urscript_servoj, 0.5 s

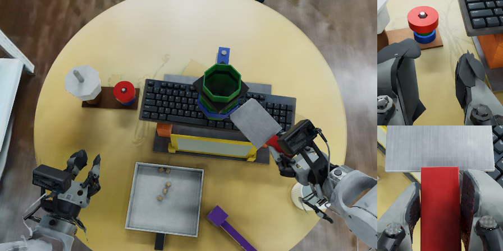R joints -27 -14 20 -125 -16 2 30, 423 -149 255, 55 60 -58, 74 -67 1, 28. L joints 75 -9 -15 -132 12 46 50, 335 274 217, 98 -11 -17, -12 -99 0, 23. Camera 221 22 918, 31 5 -95, 16 -99 0
servoj([-0.4791, -0.2433, 0.3448, -2.1878, -0.2854, 0.0340, 0.5230]) # right
rq_move(195) # right
servoj([1.3126, -0.1602, -0.2633, -2.3069, 0.2162, 0.8100, 0.8645]) # left
rq_move(205) # left

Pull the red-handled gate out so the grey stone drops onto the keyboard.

servoj([-0.4798, -0.2426, 0.3480, -2.1913, -0.2850, 0.0261, 0.5149]) # right
rq_move(255) # right
rq_move(204) # left
